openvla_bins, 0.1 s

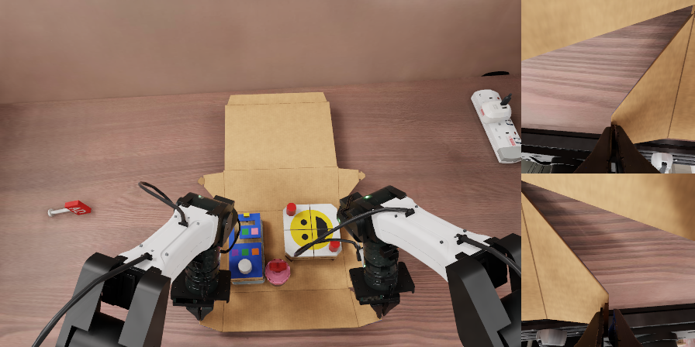R 226 259 811, 15 83 54, 99 -14 -7, 3. L -113 266 812, -10 82 56, 99 7 7, 3. Camera 898, -1 -49 -87

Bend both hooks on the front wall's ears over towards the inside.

128 127 128 128 128 128 79 128 129 128 127 128 129 80
